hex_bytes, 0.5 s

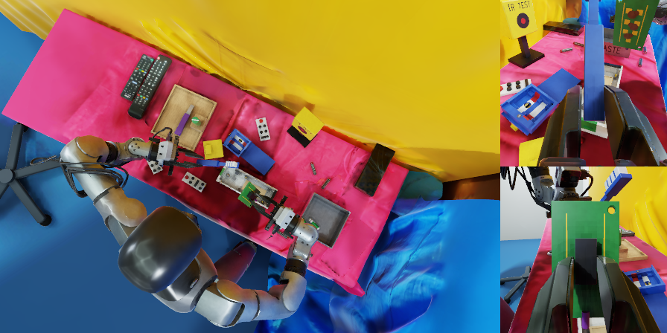R 12 987 48, -83 -8 55, 55 1 83, 15. L -140 990 150, 97 17 -18, -18 -1 -98, 16. Camera 1131, 0 99 14, 100 0 0

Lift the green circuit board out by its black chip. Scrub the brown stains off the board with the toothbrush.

8068048028047FB7F8FFF71C8A287D74C699872FFF
